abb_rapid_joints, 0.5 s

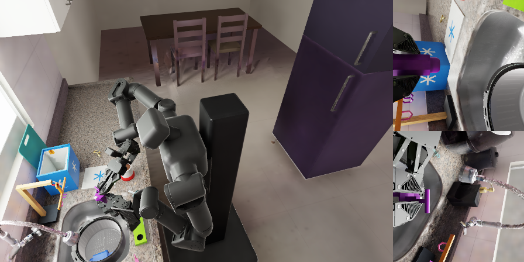R joints 78 -118 -54 -152 -85 -1 -50, 373 -11 208, 69 57 -44, 64 -77 1, 14. L joints 8 10 -24 -152 158 -69 45, 375 -5 143, 58 -68 -45, 77 64 1, 33. Camera 96 690 1164, -19 -70 -69, -96 26 0
T_ROB_R: MoveAbsJ [78.4,-117.9,-53.7,-151.8,-85.0,-1.0,-50.4], vmax, fine, tool0;
T_ROB_R: g_MoveTo 13.7;
T_ROB_L: MoveAbsJ [7.6,9.7,-24.3,-152.2,157.9,-68.5,45.0], vmax, fine, tool0;
T_ROB_L: g_MoveTo 32.9;

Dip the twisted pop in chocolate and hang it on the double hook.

T_ROB_R: MoveAbsJ [66.5,-114.4,-60.9,-156.3,-101.3,3.9,-49.4], vmax, fine, tool0;
T_ROB_R: g_MoveTo 0.0;
T_ROB_L: MoveAbsJ [7.8,9.8,-24.3,-151.7,157.6,-68.8,44.8], vmax, fine, tool0;
T_ROB_L: g_MoveTo 0.0;
